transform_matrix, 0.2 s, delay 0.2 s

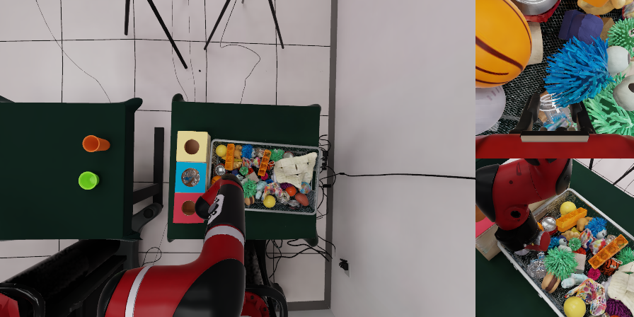R 503 28 45, 7 -38 -92, 37 -85 38, 33. Camera 656 29 1036, 0 -2 -100, -2 -100 2
matrix: 0.927 0.367 0.072 0.503 0.366 -0.851 -0.376 0.028 -0.077 0.375 -0.924 0.045; gripper: 0.033

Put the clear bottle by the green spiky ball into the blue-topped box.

matrix: 0.926 0.370 0.072 0.504 0.369 -0.850 -0.375 0.037 -0.078 0.374 -0.924 0.058; gripper: 0.026
